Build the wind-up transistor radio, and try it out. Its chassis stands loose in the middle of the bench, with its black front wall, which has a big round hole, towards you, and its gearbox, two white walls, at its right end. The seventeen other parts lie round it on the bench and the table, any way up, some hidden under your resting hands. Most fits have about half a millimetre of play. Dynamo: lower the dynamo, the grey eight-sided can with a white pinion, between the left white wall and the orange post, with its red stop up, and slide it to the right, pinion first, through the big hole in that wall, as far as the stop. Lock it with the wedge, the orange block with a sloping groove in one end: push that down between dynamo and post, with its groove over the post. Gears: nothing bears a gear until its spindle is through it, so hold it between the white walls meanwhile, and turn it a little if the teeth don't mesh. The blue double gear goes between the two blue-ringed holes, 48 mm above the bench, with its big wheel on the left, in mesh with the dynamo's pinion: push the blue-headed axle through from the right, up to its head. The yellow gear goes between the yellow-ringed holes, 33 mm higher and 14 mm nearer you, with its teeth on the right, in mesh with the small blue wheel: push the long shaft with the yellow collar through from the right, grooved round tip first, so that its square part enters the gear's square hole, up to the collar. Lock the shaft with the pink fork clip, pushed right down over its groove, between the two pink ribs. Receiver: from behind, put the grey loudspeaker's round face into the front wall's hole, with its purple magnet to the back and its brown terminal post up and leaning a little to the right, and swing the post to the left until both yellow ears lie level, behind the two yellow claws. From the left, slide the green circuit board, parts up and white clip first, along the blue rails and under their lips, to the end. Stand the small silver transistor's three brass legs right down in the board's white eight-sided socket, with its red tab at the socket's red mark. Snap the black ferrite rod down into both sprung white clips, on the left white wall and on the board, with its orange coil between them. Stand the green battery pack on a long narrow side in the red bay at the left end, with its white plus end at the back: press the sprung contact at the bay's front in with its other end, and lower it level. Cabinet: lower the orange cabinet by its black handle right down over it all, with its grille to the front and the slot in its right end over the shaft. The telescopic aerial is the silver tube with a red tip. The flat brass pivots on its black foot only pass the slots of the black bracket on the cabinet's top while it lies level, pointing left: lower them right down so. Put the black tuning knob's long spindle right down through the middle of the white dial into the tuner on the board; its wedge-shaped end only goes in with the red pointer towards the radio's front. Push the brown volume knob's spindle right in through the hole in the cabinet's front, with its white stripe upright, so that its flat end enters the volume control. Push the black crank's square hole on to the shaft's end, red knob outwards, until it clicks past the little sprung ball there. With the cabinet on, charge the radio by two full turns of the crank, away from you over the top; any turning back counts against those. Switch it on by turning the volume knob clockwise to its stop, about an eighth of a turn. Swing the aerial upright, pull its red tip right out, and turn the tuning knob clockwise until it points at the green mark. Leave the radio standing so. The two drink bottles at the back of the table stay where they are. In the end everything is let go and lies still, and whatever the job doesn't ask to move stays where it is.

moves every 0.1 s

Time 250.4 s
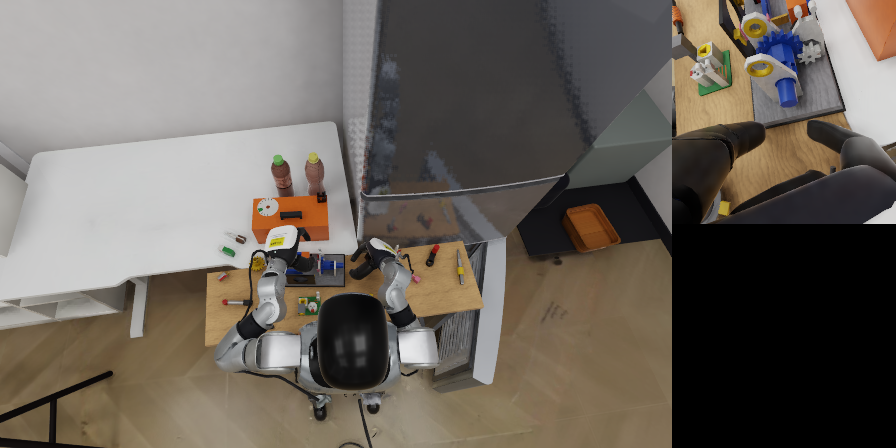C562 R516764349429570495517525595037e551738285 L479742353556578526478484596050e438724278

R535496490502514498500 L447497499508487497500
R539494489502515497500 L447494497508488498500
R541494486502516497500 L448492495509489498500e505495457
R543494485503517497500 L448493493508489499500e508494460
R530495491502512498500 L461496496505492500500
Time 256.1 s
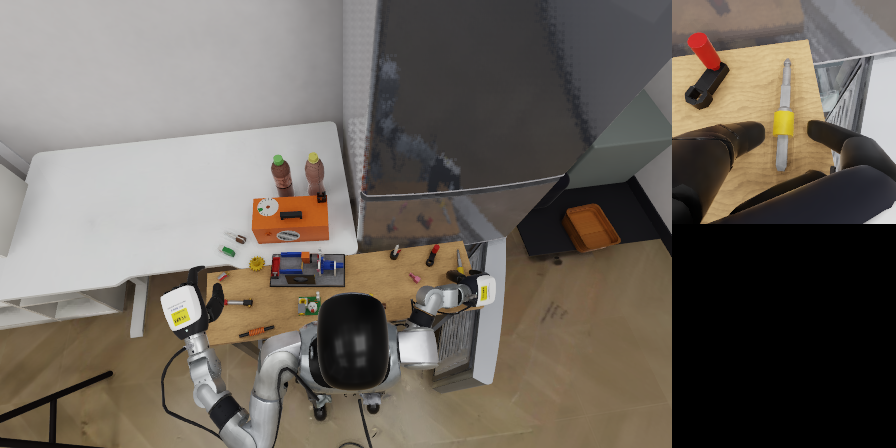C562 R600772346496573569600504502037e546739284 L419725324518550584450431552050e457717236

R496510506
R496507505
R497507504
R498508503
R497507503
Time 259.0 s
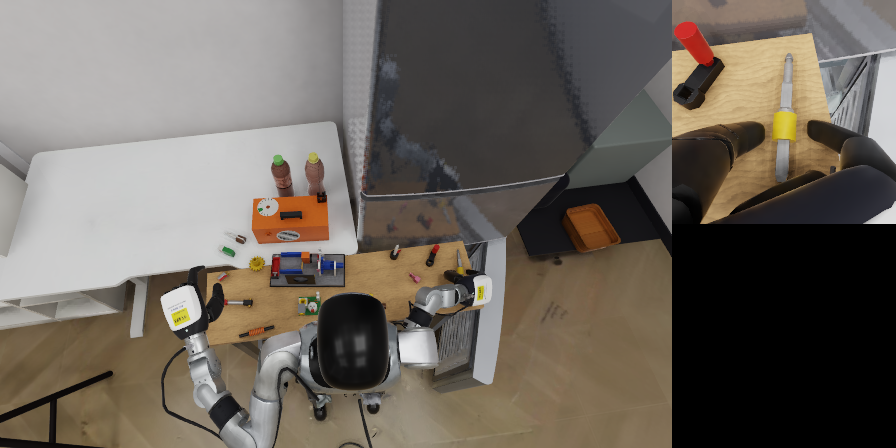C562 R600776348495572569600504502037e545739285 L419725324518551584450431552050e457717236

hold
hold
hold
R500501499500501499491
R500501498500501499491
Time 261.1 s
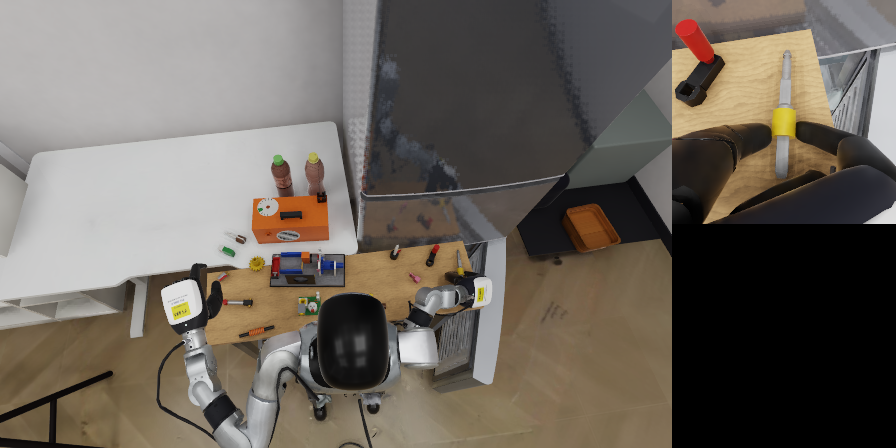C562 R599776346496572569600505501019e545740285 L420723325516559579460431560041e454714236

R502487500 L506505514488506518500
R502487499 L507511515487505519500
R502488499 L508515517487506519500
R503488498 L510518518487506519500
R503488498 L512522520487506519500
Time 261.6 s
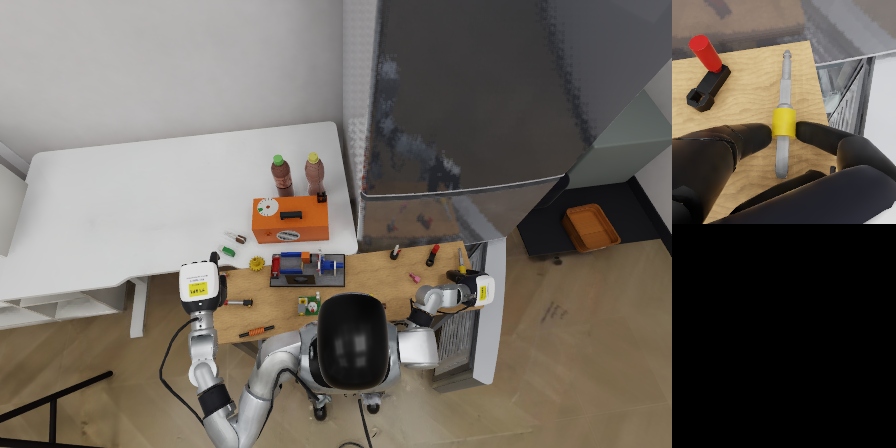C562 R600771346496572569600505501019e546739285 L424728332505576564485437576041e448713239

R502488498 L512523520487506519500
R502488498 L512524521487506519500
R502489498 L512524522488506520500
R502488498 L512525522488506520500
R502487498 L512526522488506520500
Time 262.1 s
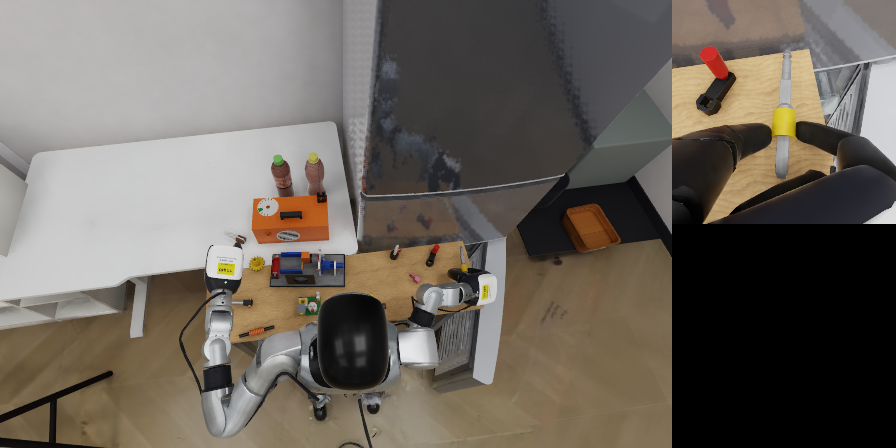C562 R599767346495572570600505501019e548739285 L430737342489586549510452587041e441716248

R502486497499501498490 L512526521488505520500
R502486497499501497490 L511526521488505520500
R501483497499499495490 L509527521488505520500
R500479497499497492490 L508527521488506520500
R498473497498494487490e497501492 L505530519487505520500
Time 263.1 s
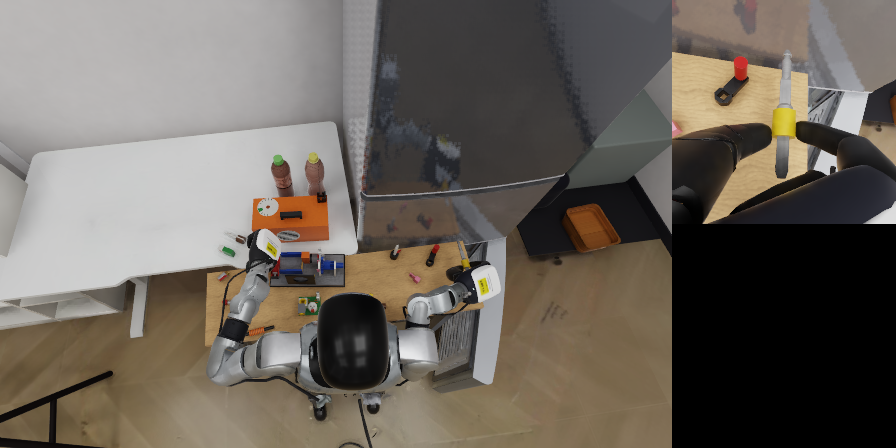C562 R595750343506573568595474519019e549739275 L437761355454586522540498592041e436722273

R492477501501489482490 L501510494496501501500
R492479501501489483490
R492483502502490486490 L499497504
R493485502502491487490 L499496505
R494486501502491488490 L499495506
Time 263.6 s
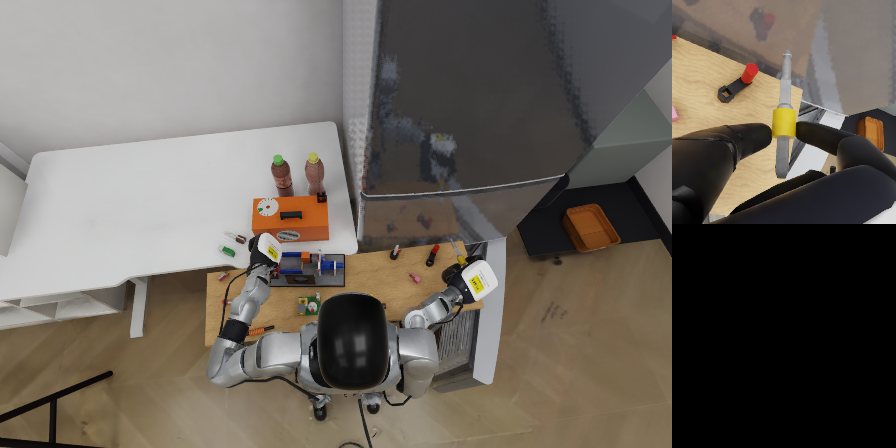C562 R591745343510571570583455533019e548738266 L437763353453586520540501592041e436722272

R494486501502491488490 L499496505
R495487501502491489490 L500497504
R495488501503492490490 L499498502
R496489500503492491490 Le496495502
R496490500503492491490
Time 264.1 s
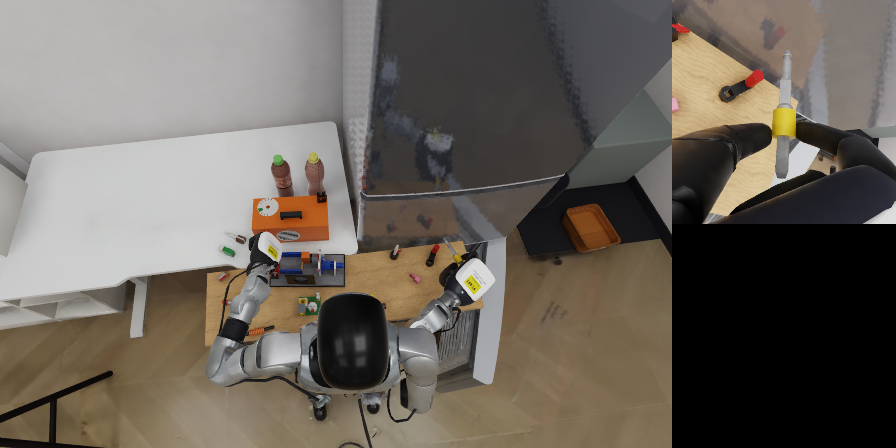C562 R588742343509568573571444543019e550735258 L437763354452585521541500591041e435721273

R496489500503492491490
R497489500503493490490
R497488499503493490490
R497489499503492490490
R497491499503491491490
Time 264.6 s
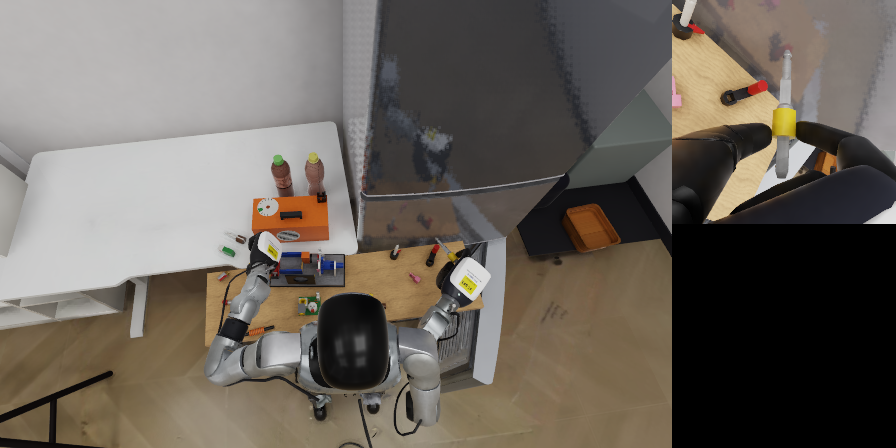C562 R584739344507565576558435550019e553731251 L437763354453586521540500592041e435721273

R497491499504491491490
R496493498504489491490
R495494498504488490490
R494494498504486490490e510485487
R493494499505485491490
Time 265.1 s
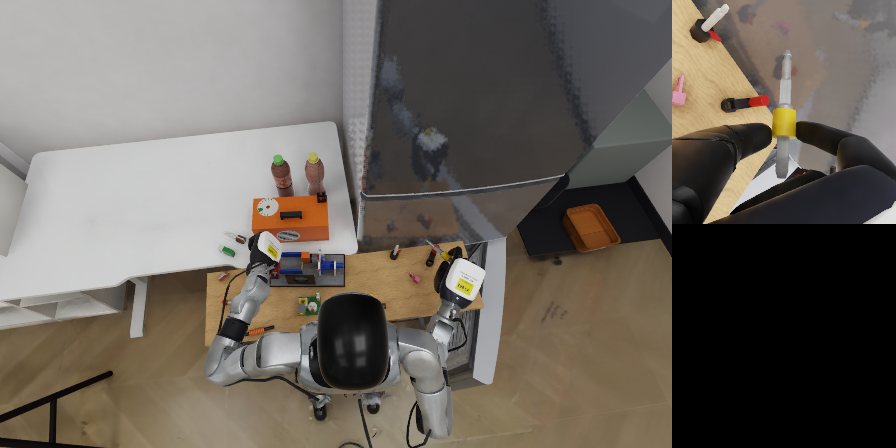C562 R579738344498560580539427556019e558725246 L437763354453586521540500592041e435721273

R491494499506483492490
R490495500506481492490
R490497500506480494490
R491498500507481496490
R490499500507481499490
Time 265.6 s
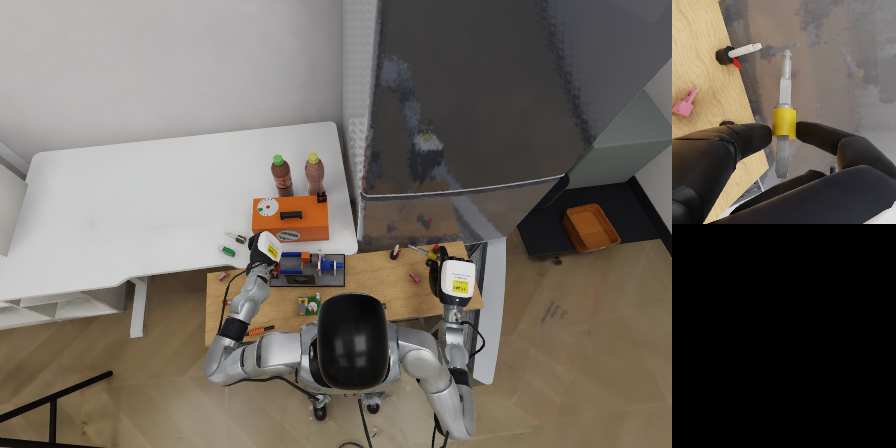C562 R570739345477555580512420559019e567720247 L437763354453586521540500592041e435721273

R491500501507482501490
R489502502506481503490
R487505503505482506490
R482511503504482509490
R480515503503483510490
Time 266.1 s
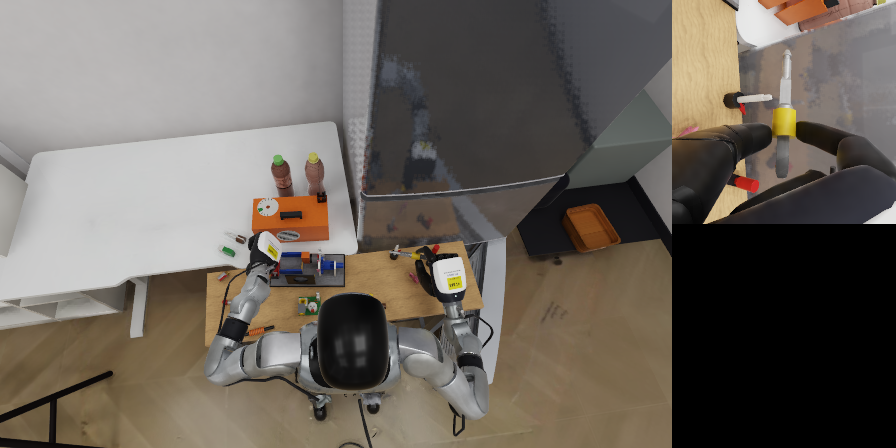C562 R559743347448548571497416554019e575721257 L437763354453586521540500592041e435720273

R479520502501487509490 Le497496501
R479523501499491508490 Le497496501
R478522502499494508490
R489514502500498506490
R489512501500501504490
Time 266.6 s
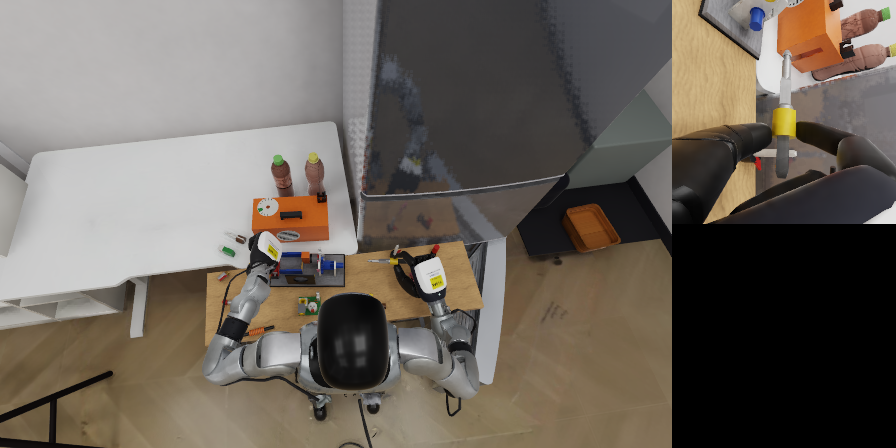C562 R546753347433543560495417555019e573727266 L437763354453586521540500592041e434720273

R490509502500503502490
R488508504501504502490
R491505505502504501490
R494503505502503501490
R498501505502503501490
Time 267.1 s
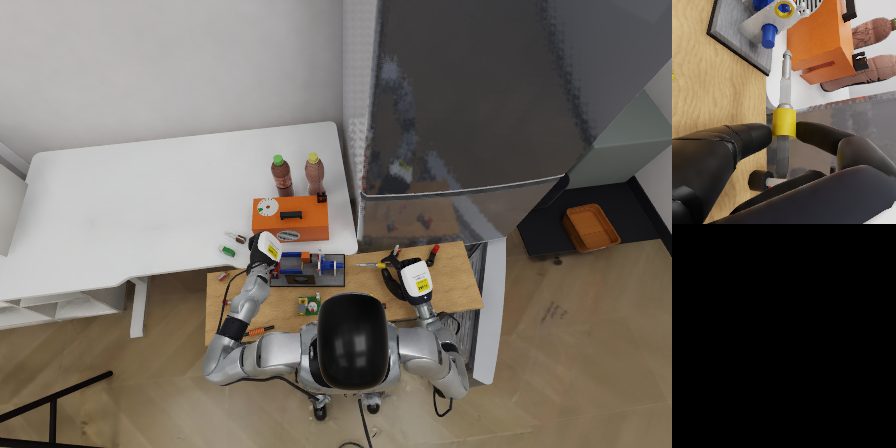C562 R538758346432543559496417556019e569730266 L437763354453586521540500592041e434720273

R502500505501504502490
R504499503501503502490
R504497503
R503497502501501501490
R502496502501501501490
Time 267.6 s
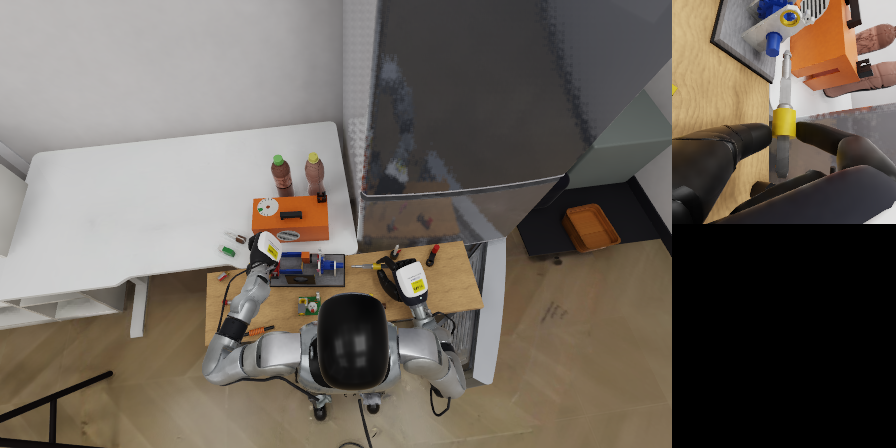C562 R534759346431544558494417556019e568731266 L437763354453586521540500592041e434720273

R501495502501500501490
R503494503
R506495503
R508495504501503502490
R508494504501503502490
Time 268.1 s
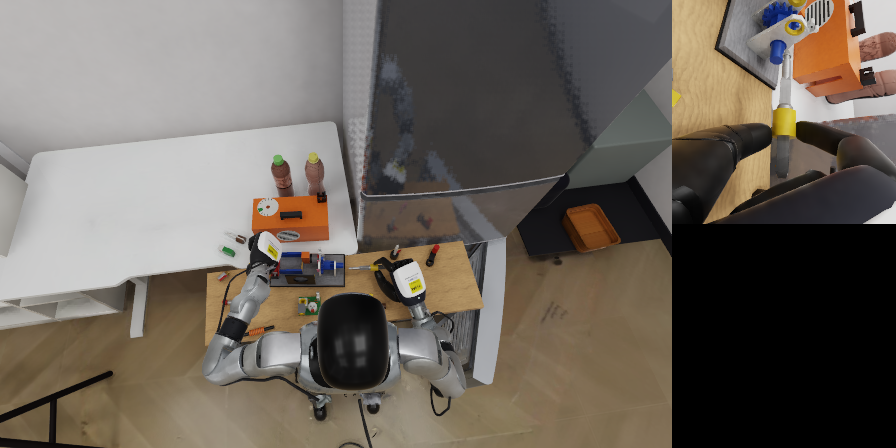C562 R532759345430544556492417555019e568731267 L437763354453586521540500592041e434720273

R509494505501503502490
R509494505501503502490
R509495505501504502490
R508497503501503501490
R505499502
R502500500
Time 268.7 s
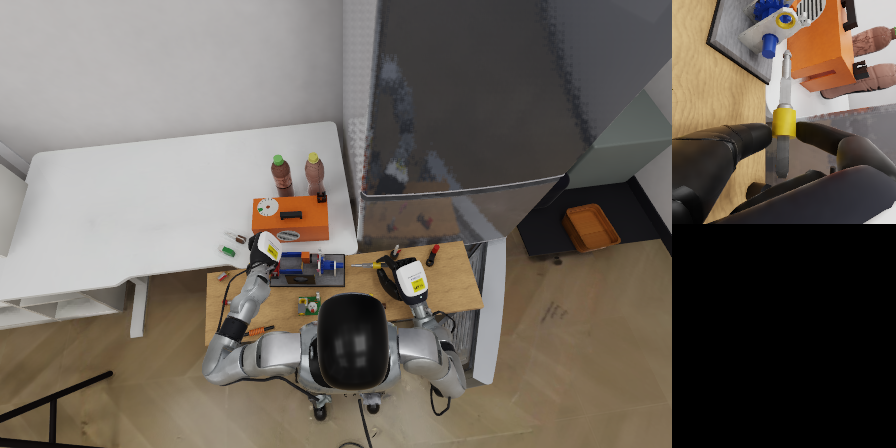C562 R534758346431543558495417555019e568731267 L437763354453586521540500592041e434720273

hold
hold
hold
R494501500
R490502500
R487503500
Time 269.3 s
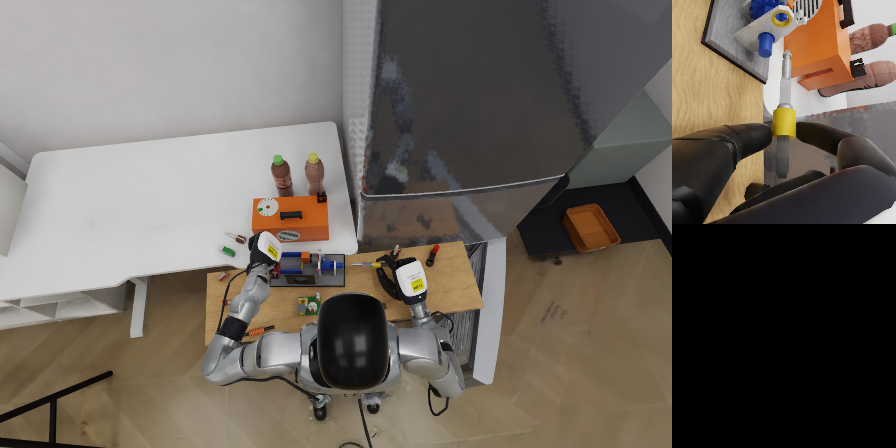C562 R534758347431541560496416554019e567732266 L437763354453586521540500592041e434720273

R486505498
R486505498
R487504498
R487504498
R487504498
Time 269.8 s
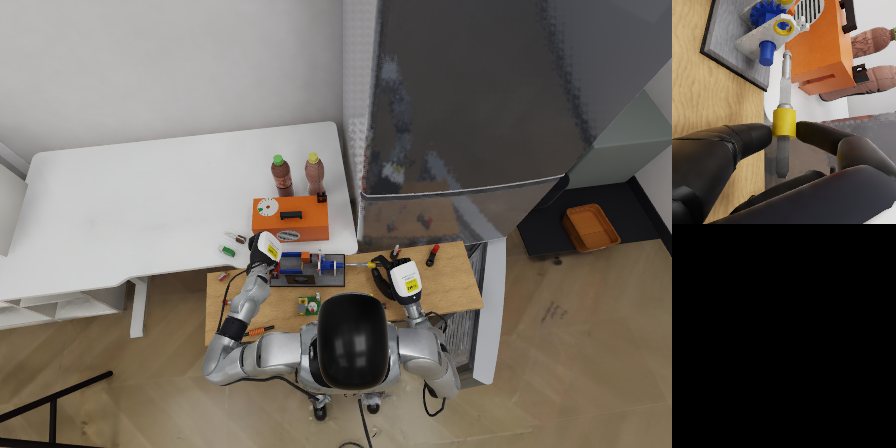C562 R530759347432542560496416554019e565733266 L437763354453586521540500592041e434720273

R489504498
R492502498
R494502498
R494501498
R494501498
R494501498
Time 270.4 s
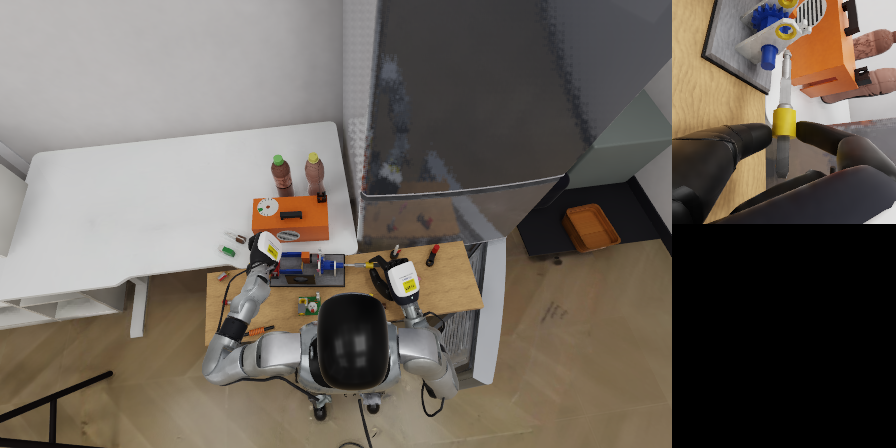C562 R529759347431542559496416554019e564733266 L437763354453586521540500592041e434720273

R496501498
R497501499
hold
hold
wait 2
L499509501
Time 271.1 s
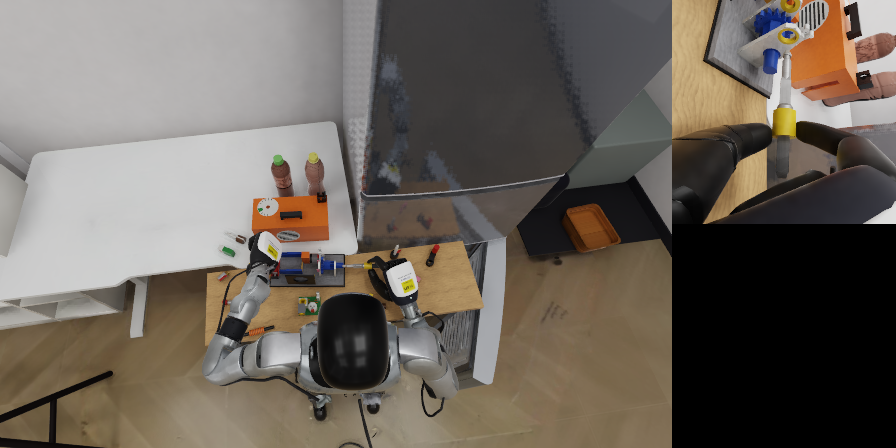C562 R528760347431542559495416555019e564733266 L437763354453586521540500592041e434720273

L498516502
L497516502
L497514501
L497512501
L498512501
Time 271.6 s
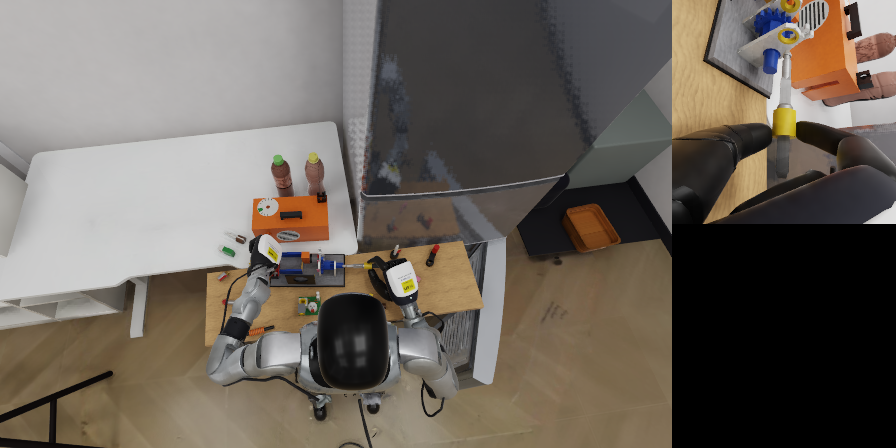C562 R528760347431542559495416555019e564733266 L436769355453586521540500592041e435722273

L498510501
L500507501e498497503
L499506501e497496503
L500508500
L500510499
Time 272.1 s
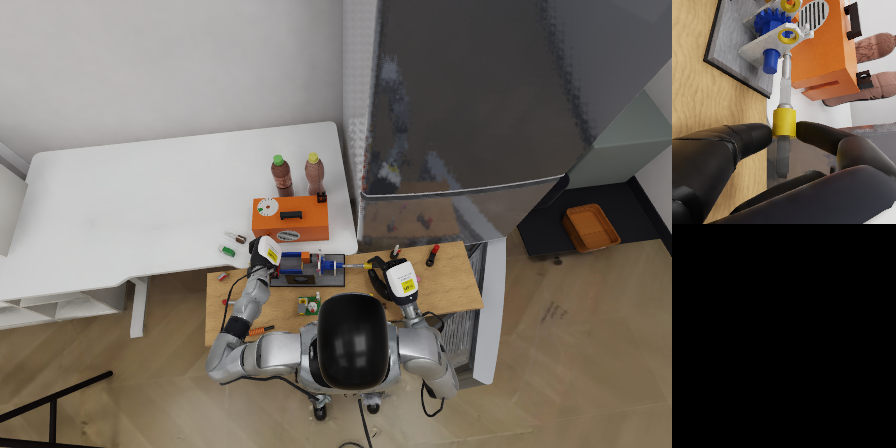C562 R528760347431542559495416555019e564733266 L435772355453586521540500592041e435721274

L499508500
L499504500
hold
hold
hold
hold
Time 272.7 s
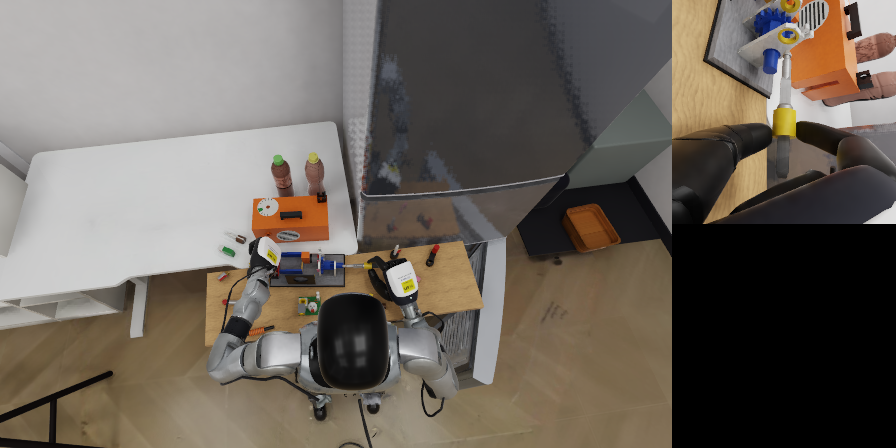C562 R528760347431542559495416555019e564733266 L435774355453586521540500592040e436722274

L501501500500501501463
L501501500500501501463
L500501500500500500485
L500501500500500500485
L500501500500500500485
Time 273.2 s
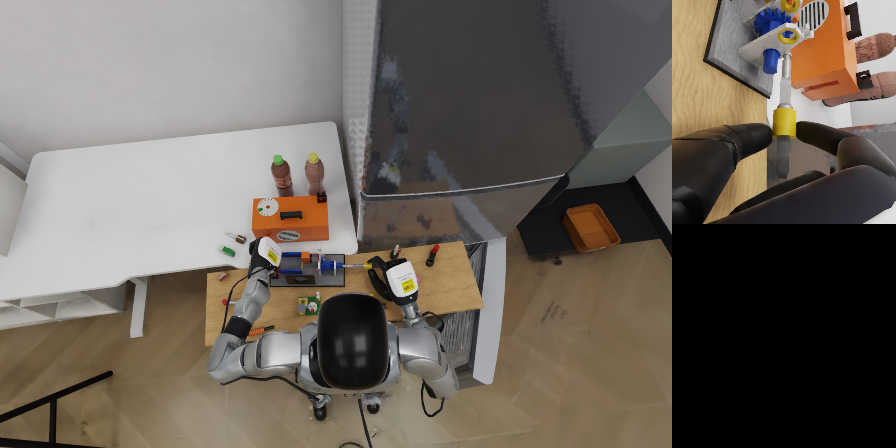C562 R528760347431542559495416555019e564733266 L435774355453586521541500591021e436722274

hold
R500498501498501500490 L500496499
R499495502496501499490 L500491499
R499494503494501500490 L501487499
R501494505493502500490 L502484501
R499498503492501500490 L503484501
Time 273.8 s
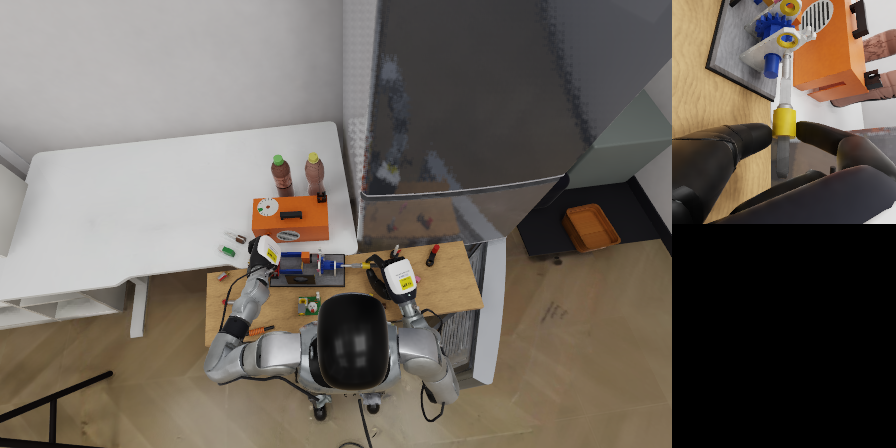C562 R526759347432548555494422562019e564733263 L435770355452585521541500591021e434720274

R498500501491501501490 L503484500
R495501501493501501490 L507481498499499495490
R494502501495501501490 L511477498499498491490
R496501501 L516476497498498484490
R497500500 L520478497498497480490
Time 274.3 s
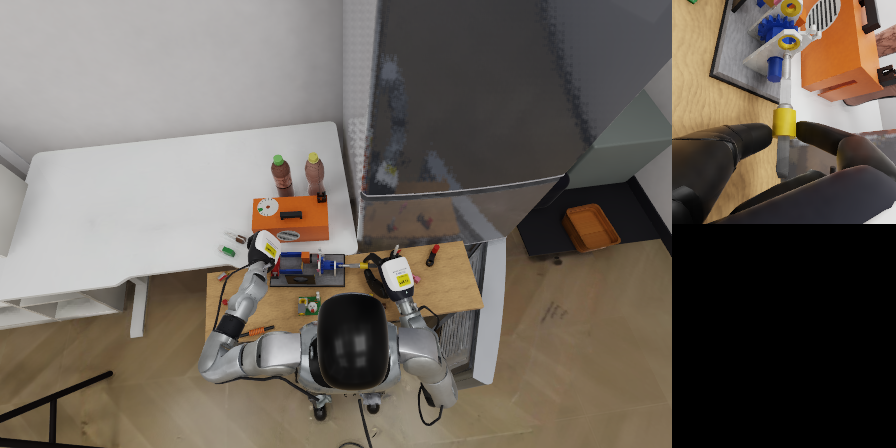C562 R525760347432553551495427568019e563733261 L439762354462590519538497592021e432717274

L522480496497497477490
L524482496497497476490
L524483495497497475490
L525484495497497475490
L526484496497498475490
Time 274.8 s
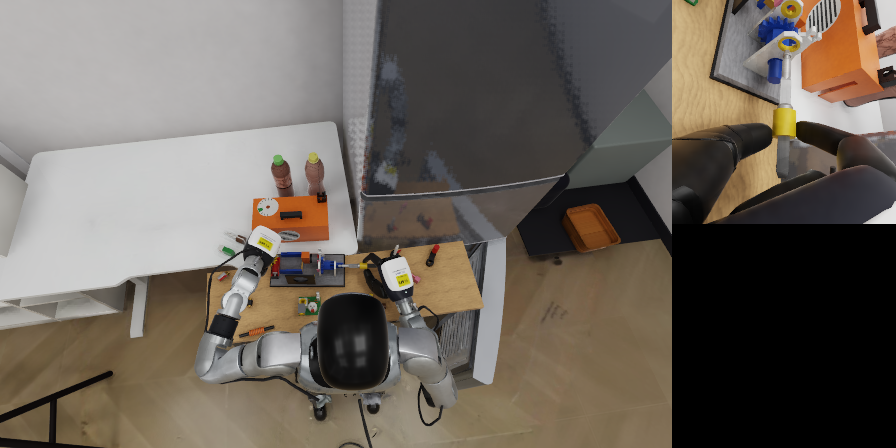C562 R524760347432552551495427568019e563733261 L448756353494599513531489595021e431716273

L527484496497498475490
L528485495497498475490
L527486494497497475490
L527486494497497476490
L527485494497498475490e502503497
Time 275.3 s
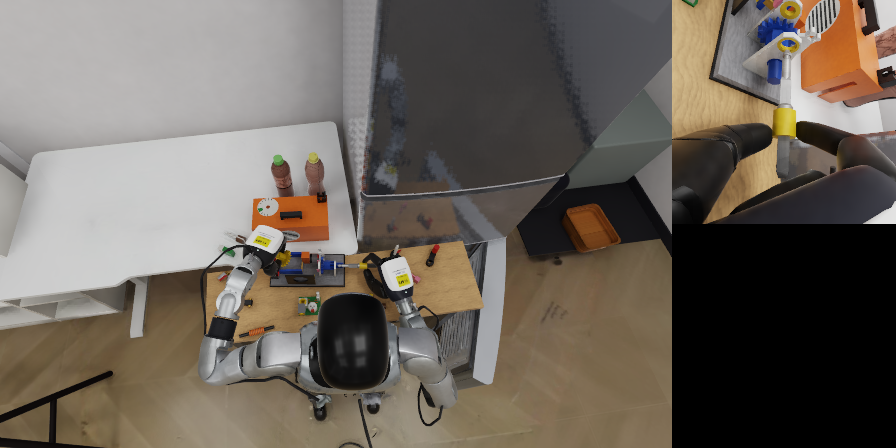C562 R524760347432552551495427568019e563733261 L459751351528595510522483596021e433718272

L529484494497499475490e503504497
L531485494497499475490
L531485495498498475490
L530486494497498475490
L532485492497499475490
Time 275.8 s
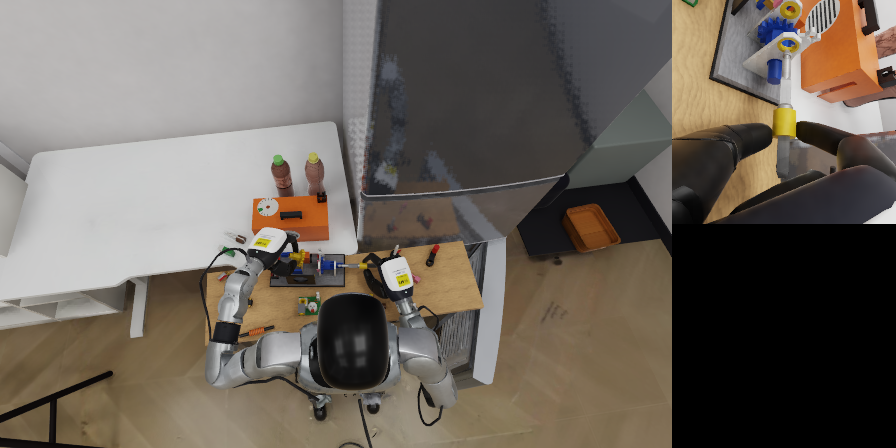C562 R524760347432552551495427568019e563733261 L471746349559580509511481598021e436722270

L533485493498500475490
L535485492498500475490
L536485492498500474490
L540488490498501476490
L540490489499501480490
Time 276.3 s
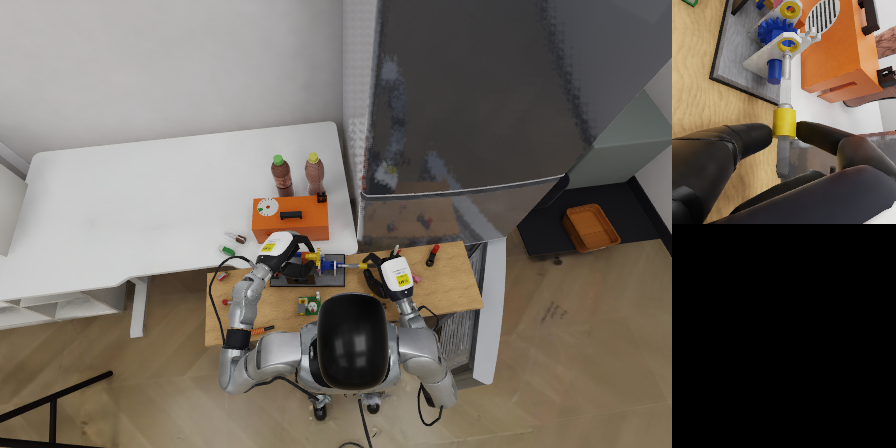C562 R524760347432552551495427568019e563733261 L483743347582556509501482598021e442727268

L535492490499502485490
L528499492500502490490
L522505493500502495490
L519508493500502497490
L517508494500503498490
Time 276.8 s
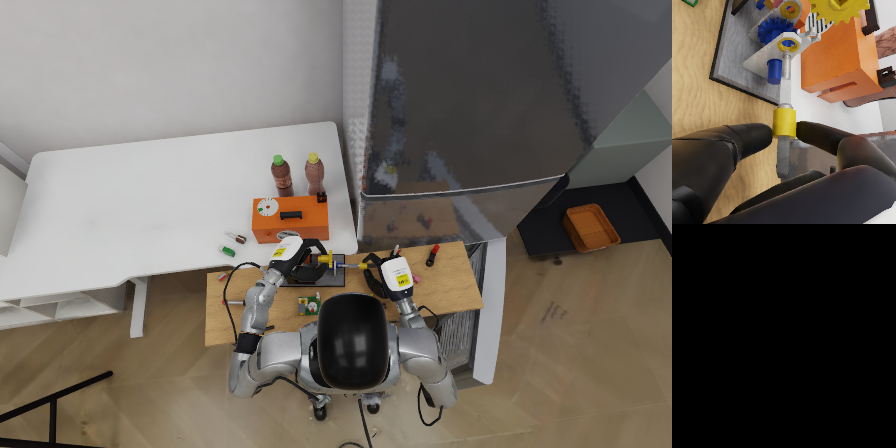C562 R524760347432552551495427568019e563733261 L491744346587548510499482598021e446730266

L513504495500503498490
L508502496500502499490
L504500498501501500490
L502500499501500500490
L500501499500500500490
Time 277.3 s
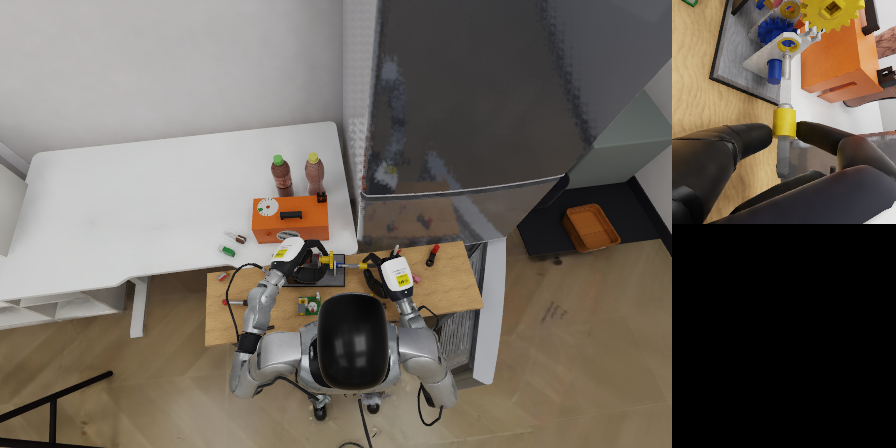C562 R524760347432552551495427568019e563733261 L491746346586550510498482598021e446731266

L499502499499500501490
hold
L503499498
L505497497
L506497497
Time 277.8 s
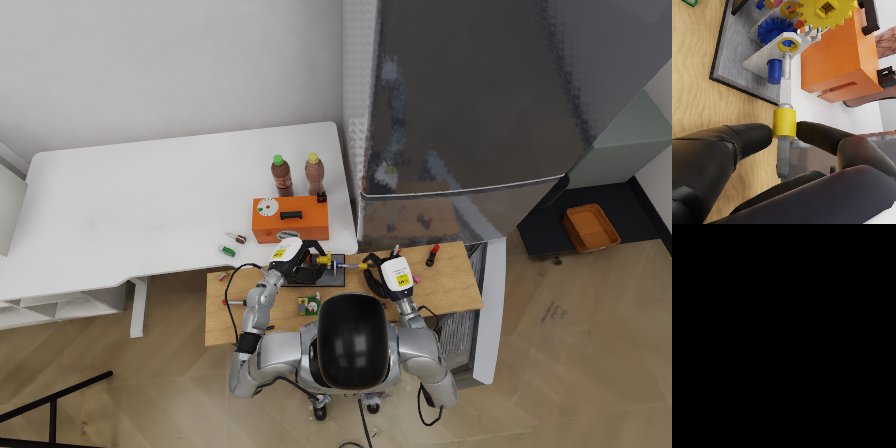C562 R524760347432552551495427568019e563733261 L490748347585551511497483599021e446730266

L506496497501502498490
L507496497501502498490
L506496497501502498490
L505497497
L504497498
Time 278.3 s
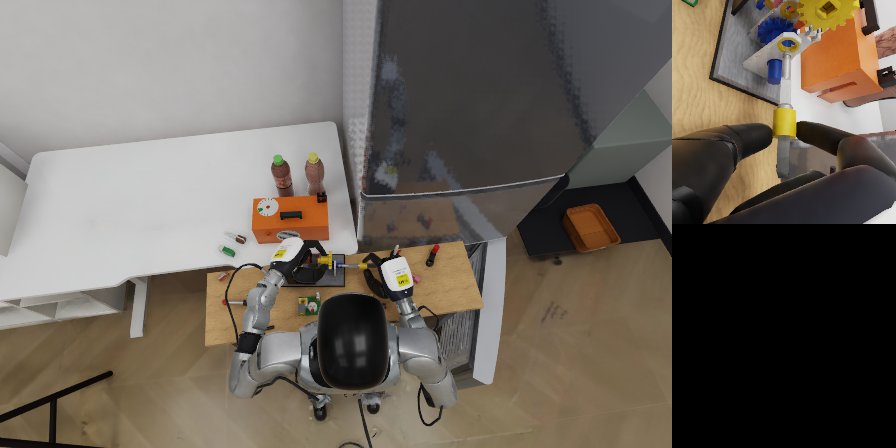C562 R524760347432552551495427568019e563733261 L491747346586550510498483598021e446730266

L502498499
hold
hold
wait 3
R502500500498500500490
R504499500496500500490
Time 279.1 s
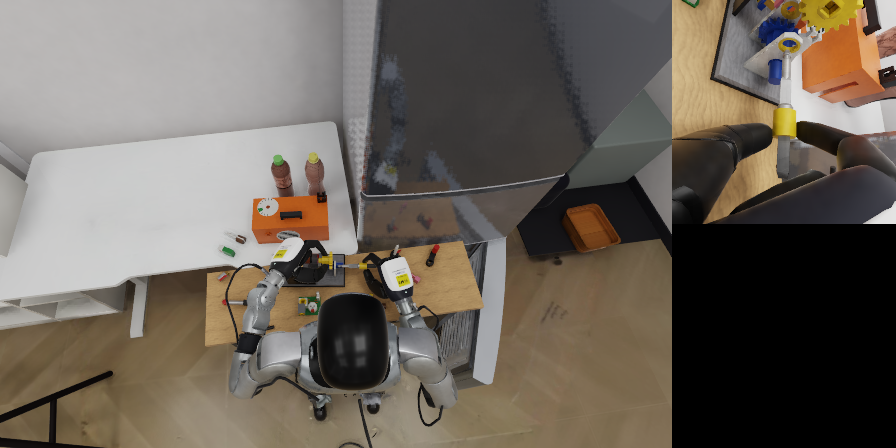C562 R524760346432553550495428570019e563732261 L491747346586550510498482598021e446730266

R513497502493501500490
R521495505491501500490
R533495507487502500490
R540495508483502501490
R533494507487502501490
